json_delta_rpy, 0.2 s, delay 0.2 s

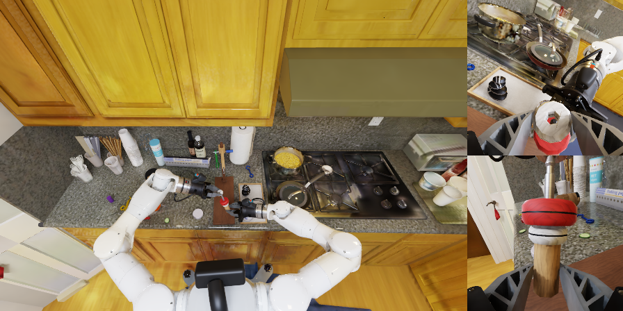R 442 -29 108, 28 92 -26, 92 -33 -21, 23. L 480 13 209, -3 -91 -42, -91 -15 39, 35. Camera -87 -37 1111, 67 -4 -74, -6 -100 -1

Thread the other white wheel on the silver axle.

{"right": {"position": {"x": -0.3, "y": 0.3, "z": 0.1}, "grip": 0.00}, "left": {"position": {"x": -1.2, "y": -1.3, "z": -3.1}, "grip": 0.00}}
